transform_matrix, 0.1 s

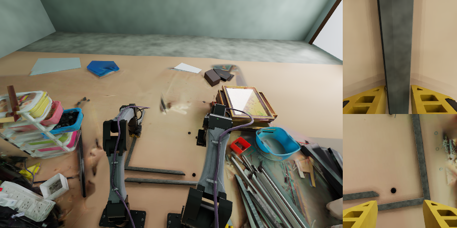R 280 -215 240, 32 -5 -95, -14 -99 0, 42. L 454 202 16, -1 0 -100, -2 -100 0, 20. Camera -101 -66 813, 70 4 -71, 6 -100 1
right matrix: 0.936 -0.144 0.322 0.280 -0.137 -0.990 -0.046 -0.215 0.325 -0.001 -0.946 0.240; gripper: 0.042
left matrix: 1.000 -0.018 -0.012 0.454 -0.018 -1.000 0.004 0.202 -0.012 -0.004 -1.000 0.016; gripper: 0.020

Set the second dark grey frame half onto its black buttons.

left matrix: 0.997 0.071 -0.002 0.446 0.071 -0.997 0.003 0.194 -0.002 -0.003 -1.000 0.062; gripper: 0.000
